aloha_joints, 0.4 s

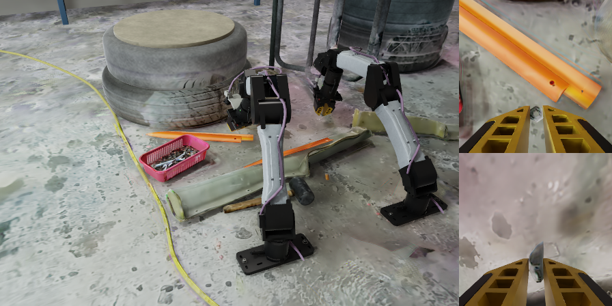R joints -2 144 138 -76 -4 18, 516 -233 71, 14 7 -99, -33 -94 -11, 13. L joints -16 126 102 -40 -16 -22, 520 129 79, 49 14 -86, 18 -98 -6, 12. Camera -586 593 788, 77 -31 -56, -37 -93 0
[-0.273, 2.191, 1.782, -0.692, -0.271, -0.380, 0.13, -0.034, 2.514, 2.414, -1.334, -0.072, 0.320, 0.14]

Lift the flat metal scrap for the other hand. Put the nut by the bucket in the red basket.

[0.003, 2.225, 2.027, -1.022, -0.052, -0.126, 0.07, 0.057, 2.382, 2.260, -1.330, -0.386, -0.221, 0.08]
